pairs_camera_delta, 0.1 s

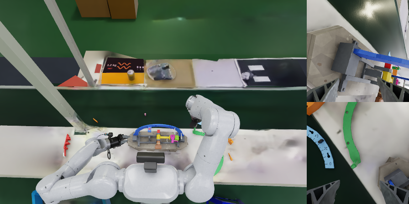R 288 141 1185, 21 52 83, -61 73 -30, 45. L -176 264 1266, 75 -5 66, 46 -68 -58, 45. Camera 1317, -2 -53 -85

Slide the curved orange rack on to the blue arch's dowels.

R: position x=+12 y=+3 z=+4 rotation rx=+0.1 ry=+0.7 rz=+2.0 grip=+1 | L: position x=+0 y=+0 z=+0 rotation rx=+0.1 ry=+0.0 rz=+0.0 grip=+1
